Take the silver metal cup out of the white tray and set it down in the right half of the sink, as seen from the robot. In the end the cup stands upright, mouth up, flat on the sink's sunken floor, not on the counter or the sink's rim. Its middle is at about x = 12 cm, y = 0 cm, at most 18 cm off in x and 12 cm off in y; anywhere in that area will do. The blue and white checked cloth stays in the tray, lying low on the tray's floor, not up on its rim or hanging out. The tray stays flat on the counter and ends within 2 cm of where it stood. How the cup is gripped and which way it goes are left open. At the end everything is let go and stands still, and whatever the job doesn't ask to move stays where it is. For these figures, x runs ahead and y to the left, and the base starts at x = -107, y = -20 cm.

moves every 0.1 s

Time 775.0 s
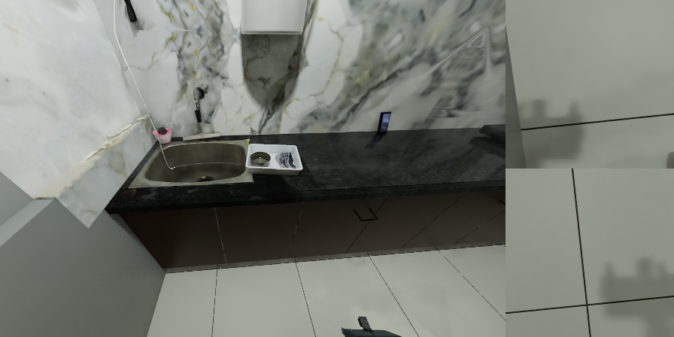C538 R603722279500594534600501496086e608630185 L400726257499595531600502496086e394624169 E500539

L501496506
R497502496 L504492509501500500500
R497502496 L505483521502500500500
R498501498 L507476530502500499500
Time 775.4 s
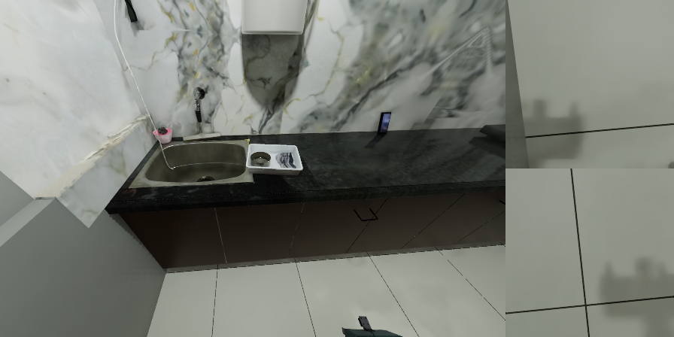C538 R604722279501594534600501496086e608630185 L400720264499594533600502498086e394626172 E500539

L509466541504501499500
L510459546505501500500
L509455548505500500500
L508452549505500499500
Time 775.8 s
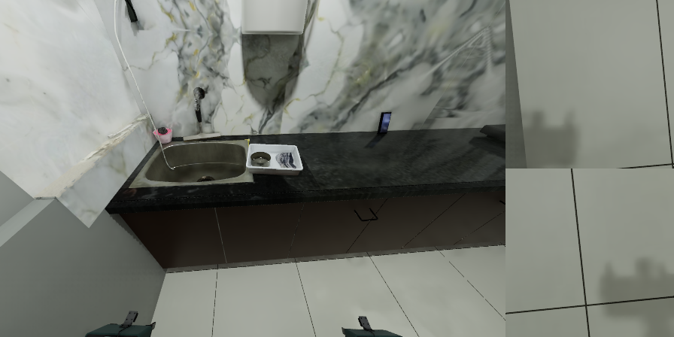C538 R603722279500594534600501496086e608630185 L403702284499591540600502498086e394630182 E500539

L508451547505500499500
L508450546505500499500
L507448543504501500500
L506445543505501500500
